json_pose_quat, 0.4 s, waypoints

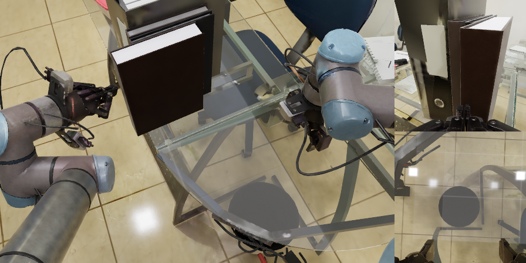R 523 -412 109, -1 1 -100, 100 3 -1, 87. L 769 -5 196, 44 -76 -48, -87 -50 -2, 4. Camera 204 -3 871, 48 -19 -86, -38 -92 -1
{"right": {"position": [0.523, -0.412, 0.109], "rotation": [0.005, -0.695, -0.719, 0.000], "gripper": 0.087}, "left": {"position": [0.769, -0.005, 0.196], "rotation": [0.249, 0.740, -0.436, 0.447], "gripper": 0.004}}

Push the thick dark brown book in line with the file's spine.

{"right": {"position": [0.523, -0.411, 0.109], "rotation": [0.004, -0.696, -0.718, 0.000]}, "left": {"position": [0.770, -0.023, 0.200], "rotation": [0.240, 0.747, -0.419, 0.457], "gripper": 0.000}}
